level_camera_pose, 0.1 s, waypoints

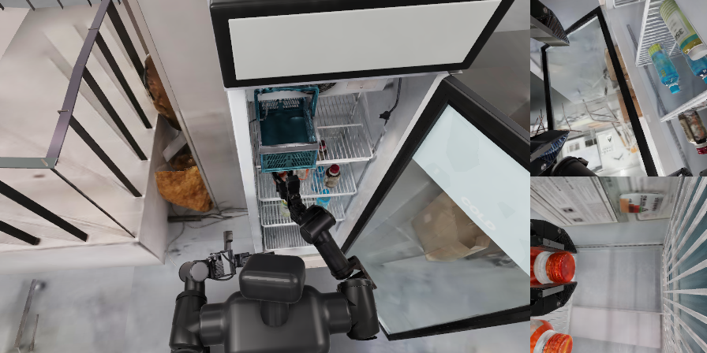R 33 1073 703, -26 14 96, 97 0 26, 38. L -2 1261 375, 91 32 25, 38 -89 -25, 106. Camera 1480, -2 86 52, 100 3 0
R508768426474514596597500526038 L500815344591532525538411475106

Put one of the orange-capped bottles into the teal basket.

R514766405474514596597499526021
